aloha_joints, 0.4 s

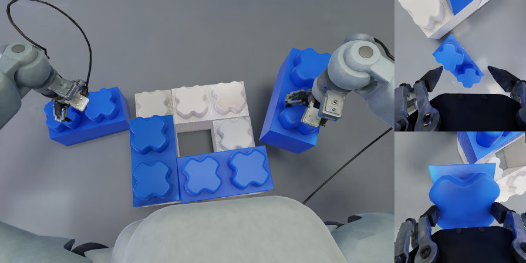R joints 33 12 -70 118 -4 26 -85, 343 -325 403, -1 0 -100, 41 91 0, 92. L joints -41 -25 94 -92 -4 -5 69, 449 379 336, 0 -1 -100, -87 50 0, 101. Camera 109 18 1205, 25 -2 -97, -9 -100 0
[-0.722, -0.433, 1.632, -1.610, -0.062, -0.081, 1.203, 0.99, 0.575, 0.210, -1.226, 2.054, -0.071, 0.459, -1.478, 0.91]

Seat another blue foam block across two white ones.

[-0.540, -0.483, 1.645, -1.299, -0.221, 0.063, 1.060, 1.00, 0.483, 0.529, -1.141, 2.018, -0.097, 0.474, -1.479, 0.59]
